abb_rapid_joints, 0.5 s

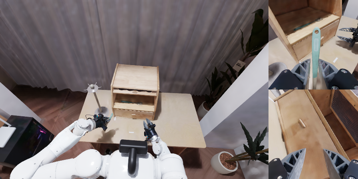R joints -110 -68 75 -100 -50 -16 -9, 433 -96 101, 87 49 -2, 24 -40 88, 37. L joints 2 16 16 -134 -68 23 -15, 357 212 232, 59 -54 -61, -68 -73 -1, 12. Camera -120 -8 1198, 64 3 -77, 6 -100 2
T_ROB_R: MoveAbsJ [-109.6,-67.7,74.6,-100.0,-50.0,-15.7,-8.5], vmax, fine, tool0;
T_ROB_R: g_MoveTo 36.7;
T_ROB_L: MoveAbsJ [2.0,16.3,15.9,-134.4,-67.9,22.9,-14.8], vmax, fine, tool0;
T_ROB_L: g_MoveTo 12.3;

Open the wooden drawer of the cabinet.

T_ROB_R: MoveAbsJ [-104.8,-64.8,71.5,-98.2,-56.5,-17.9,-6.9], vmax, fine, tool0;
T_ROB_R: g_MoveTo 35.6;
T_ROB_L: MoveAbsJ [-0.7,26.9,13.4,-135.7,-72.3,21.4,-14.1], vmax, fine, tool0;
T_ROB_L: g_MoveTo 0.0;
